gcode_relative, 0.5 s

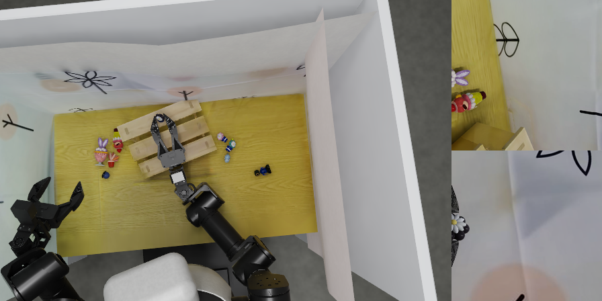R 544 36 204, 96 20 18, 21 -97 -9, 26. L 375 340 236, 79 -21 -58, -24 -97 2, 92. Camera 273 -161 1349, 12 -1 -99, -10 -99 -1

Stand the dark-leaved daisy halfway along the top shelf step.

T1 G91 G1 X5.7 Y5.2 Z-6.6 A1.3 B-3.8 C-0.9 S0.0
